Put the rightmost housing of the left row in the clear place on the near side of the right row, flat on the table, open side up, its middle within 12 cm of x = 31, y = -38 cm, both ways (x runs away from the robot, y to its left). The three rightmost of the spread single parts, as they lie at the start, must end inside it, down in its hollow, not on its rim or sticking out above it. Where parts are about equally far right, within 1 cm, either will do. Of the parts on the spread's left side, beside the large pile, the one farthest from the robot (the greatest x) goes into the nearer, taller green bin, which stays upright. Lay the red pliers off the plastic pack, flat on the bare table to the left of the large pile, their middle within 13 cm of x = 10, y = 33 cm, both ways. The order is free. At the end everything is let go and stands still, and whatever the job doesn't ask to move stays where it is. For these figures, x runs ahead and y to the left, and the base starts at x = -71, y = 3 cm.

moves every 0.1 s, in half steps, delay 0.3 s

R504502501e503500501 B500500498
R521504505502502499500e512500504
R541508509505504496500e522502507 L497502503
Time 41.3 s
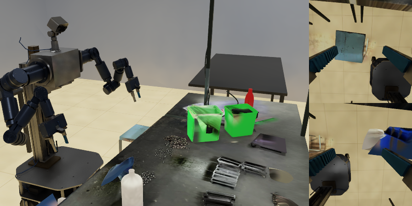C520 R373700611527596490466500406092e315678599 L466699808529596493469502405091e417678847 E500537

R560510513507504495500e529502511
R574514519507504495500e541500515
R589516524507504495500e549498519
R600516526507504495500e556496521
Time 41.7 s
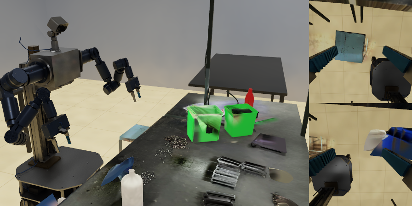C520 R379701613527596492464502407092e317678600 L466699808529596492469502405092e417678846 E500537

R609516527506506494500e559494524
R616518529504506492500e561492528
R621518530501504491500e564488531
R622514527501504491500e564484533
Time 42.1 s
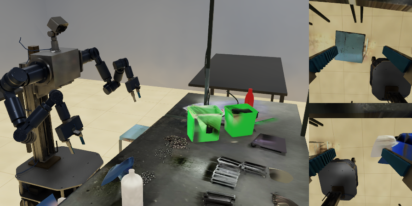C520 R398706618530595496462508408092e327678604 L466699807529596492469502405092e417678846 E500537

R622512527499502490500e565478534
R621510525494502489500e565474534
R616508523494502489500e564470537
R610500519492500490500e560468538
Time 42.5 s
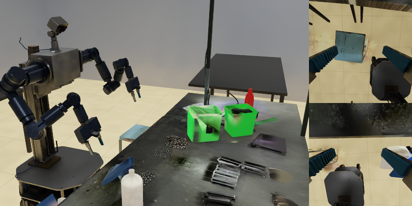C520 R424710624535594497459512410092e341675611 L466699807529596492469502405092e417678846 E500537

R605496514490500489500e558466539
R596492513487500488500e551466537
R586488508486500490500e547464537
R578486505488498489500e542466534
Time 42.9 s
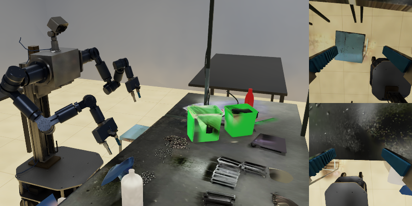C520 R448712629542590491459510409092e354669619 L466699807529596492469502405092e417678846 E500537

R569482503488498489500e534470530
R555482500488498491500e528472526
R544484499492498494500e522478522
R532488500494500496500e517482517
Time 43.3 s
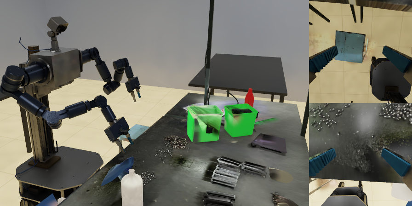C520 R466711630549586483461504408092e363662626 L466699807529596492469502405092e417678846 E500537

R519490500494500496500e509490507
R508494499e503496503
R504496499
R502496499
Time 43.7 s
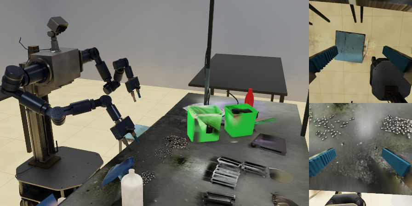C520 R474709631552583479462500408092e367658630 L466699807529596492469502405092e417678846 E500537

R502496499
R503496497
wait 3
L497506486499500503500e501502491
L486522454497498510500e501506468
L471540411494496519500e502508438
L455548370494496525500e502506408
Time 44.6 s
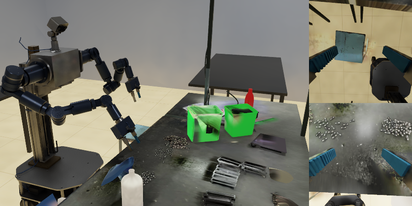C520 R474708630553582478462499408092e367657630 L466699807528596492469502405092e417678845 E500537

L436544342497498527500e500500386
L420534325500498525500e496492372
L408520320503500522500e491478365
L401504327506502517500e484468364
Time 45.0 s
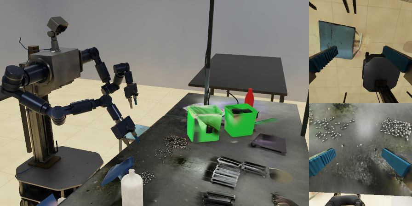C520 R474708630553582478462499408092e367657630 L458708785513599490472494404092e417679831 E500537

L404488345509502507500e480458371
L411476368509502501500e478452387
L425472395508502497500e477454409
L446476426505502496500e481462433
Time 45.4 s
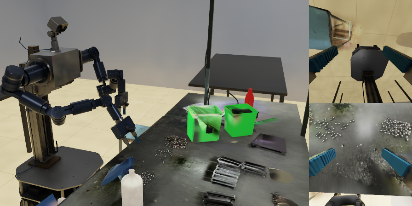C520 R474708630553582478462499408092e367657630 L438712748498600495474494403092e414675803 E500537

L468484458e487476462
L488492483e495490485
hold
hold
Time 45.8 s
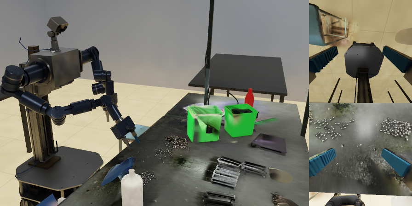C520 R474708630553582478462499408092e367657630 L423707728499600499473499404092e410666785 E500537

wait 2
B505499500
B510499500
B515498499
B519498499
B520498499
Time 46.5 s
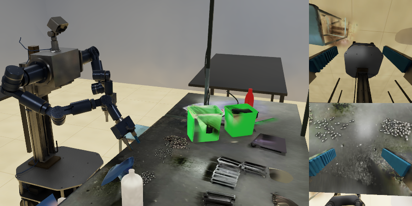C520 R474708630553582478462499408092e368657630 L423706727499600500473499404092e410665784 E500537

B521497499
B521497499
B521497499
B521497499
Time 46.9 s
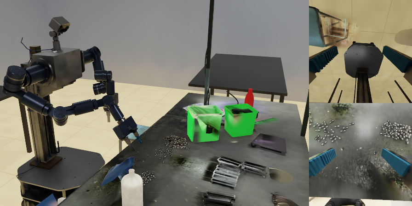C520 R478708628553582478462499408092e371657629 L427706725499600500473499404092e414665782 E500537

B520497499
B520497499
B520497499
B520497498
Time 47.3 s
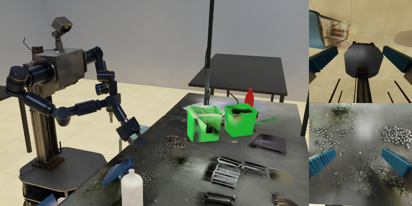C520 R483708626553582478462499408092e376657627 L431706723499600500473499404092e418665780 E500537

B521497498
B521497498
B521497499
B521497499
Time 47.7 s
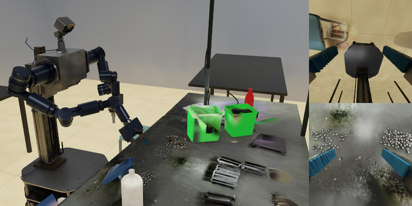C520 R487708624553582478461499408092e380657624 L436706721499600500473499404092e423665778 E500537

B520497499
B520498499
B520498498
B521498498
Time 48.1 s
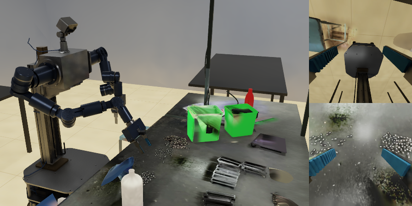C520 R491708621553582477461499408092e384657622 L440706718499600500473499404092e428665775 E500537

B521497498
B521497499
B521497499
B520497499
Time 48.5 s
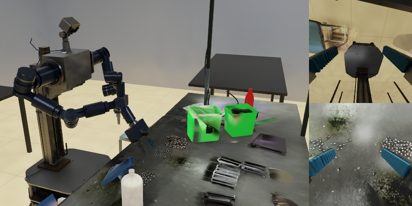C520 R495708619552582477461499408092e389657620 L445706716499600500472499404092e432665773 E500537

B520497499
B520497499
B521497498
B521497498
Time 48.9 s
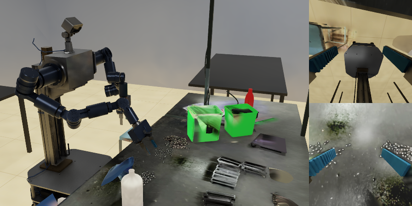C520 R500708616552582477461499408092e393657618 L449706714499600500472499404092e437665771 E500537

B521497498
B521497499
B521497499
B521497499
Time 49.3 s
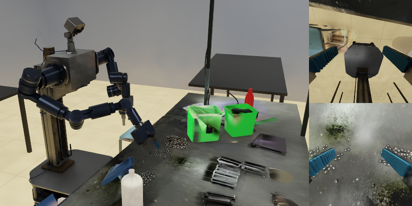C520 R504708614552582477461499408092e397657616 L454706711499600500472499404092e442665769 E500537

B520497499
B520497499
B520497498
B520497498
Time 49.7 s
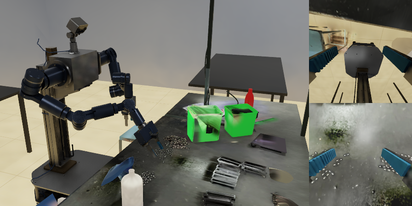C520 R509708611552582477460499408092e402657613 L459706709499600500472499404092e446665766 E500537

B521497499
B521497499
B521497499
B521497498
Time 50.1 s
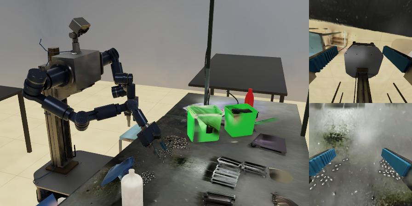C520 R513708609552582477460499408092e406657611 L463706707499600500471499404092e451665764 E500537

B521497498
B521498499
B520498499
B520498499
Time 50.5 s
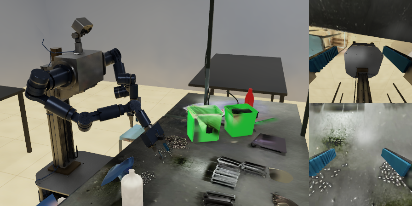C520 R517708606552582477460499408092e410657609 L468706704499600500471499404092e456665762 E500537

B520497499
B521497499
B521497498
B521497498
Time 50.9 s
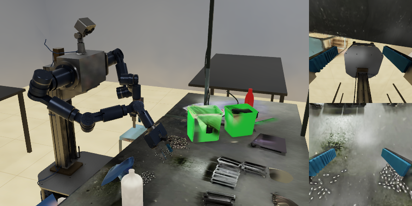C520 R521708604552582477460499408092e414657607 L472706702499600500471499404092e460665759 E500537

B521497498
B521497499
B520497499
B520497499
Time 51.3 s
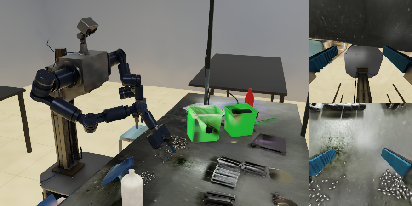C520 R526708601552582476460499409092e419657604 L477706699499600500471499404092e465665757 E500537

B520497498
B521497499
B521497499
B521497499
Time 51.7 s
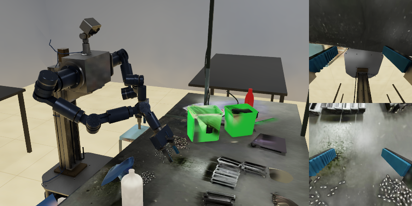C520 R530708599552582476459499409092e423657602 L481706697499600500471499404092e470665754 E500537

B521497498
B521497498
B521497498
B520497499
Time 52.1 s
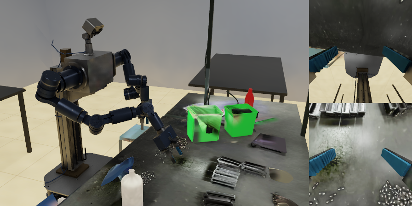C520 R534708596552582476459499409092e427657600 L486706695499600500470499404092e474665752 E500537

B520497499
B520498499
B520498498
B521498498
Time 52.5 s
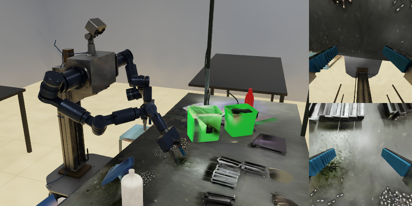C520 R539708594552582476459499409092e432657598 L490706692499600500470499405092e479665750 E500537

B521497499
B521497499
B521497499
B521497499
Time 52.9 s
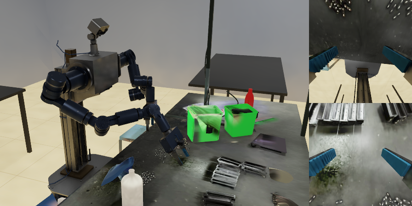C520 R543708591552582476459499409092e436657595 L495706690499600500470499405092e484665747 E500537

B521497498
B521497498
B520497498
B520497499
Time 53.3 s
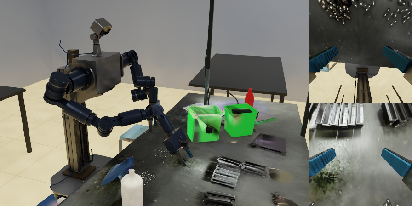C520 R547708589552582476459499409092e440657593 L499706687499600500470499405092e488665745 E500537

B520497499
B520497499
B521497499
B521497498
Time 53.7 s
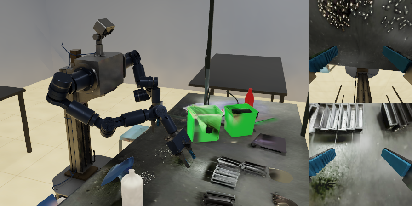C520 R551708586552582476458499409092e444657591 L504706685499600500470499405092e493665742 E500537

B521497498
B521497498
B521497499
B521498499
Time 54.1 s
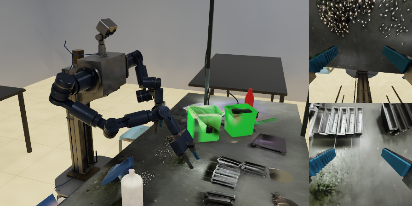C520 R555708584552582476458499409092e449657588 L508706682499600500469499405092e497665740 E500537

B521498499
B520498499
B520497499
B520497499
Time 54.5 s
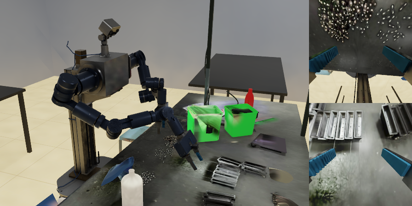C520 R560708581552582475458499409092e453657586 L513706680499600500469499405092e502665737 E500537

B521497499
B521497498
B521497498
B521497498
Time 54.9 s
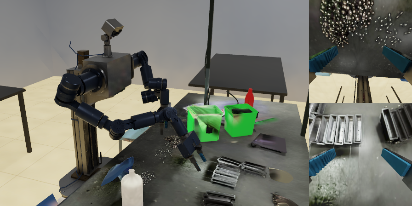C520 R564708579552582475458499409092e457657584 L517706678499600500469499405092e507665735 E500537

B521497499
B520497499
B520497499
B520497499
